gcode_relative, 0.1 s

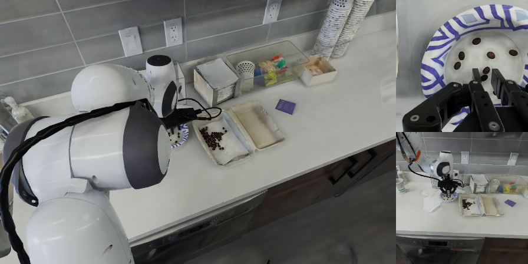R 624 -72 198, 0 0 -100, -33 94 0, 21. Camera 23 -131 998, 59 -5 -80, -9 -100 0

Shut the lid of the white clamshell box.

G91 G1 X-1.1 Y-8.4 Z19.5 A0.1 B-0.1 C-0.3 S21.0
